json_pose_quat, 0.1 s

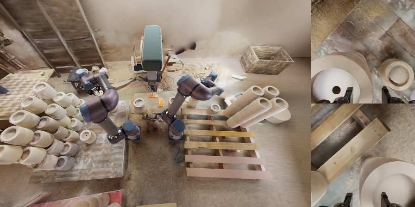R 467 -595 288, 0 0 -100, 71 71 0, 45. L 372 633 405, 0 0 -100, -71 71 0, 46. Camera -356 -5 1403, 52 -1 -86, 0 -100 0
{"right": {"position": [0.467, -0.595, 0.288], "rotation": [0.001, 0.382, 0.924, -0.001], "gripper": 0.045}, "left": {"position": [0.372, 0.633, 0.405], "rotation": [0.000, -0.382, 0.924, 0.002], "gripper": 0.046}}

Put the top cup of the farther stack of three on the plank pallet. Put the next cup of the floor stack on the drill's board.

{"right": {"position": [0.467, -0.596, 0.274], "rotation": [-0.001, 0.381, 0.924, -0.002]}, "left": {"position": [0.372, 0.633, 0.398], "rotation": [0.001, -0.381, 0.924, 0.002], "gripper": 0.006}}
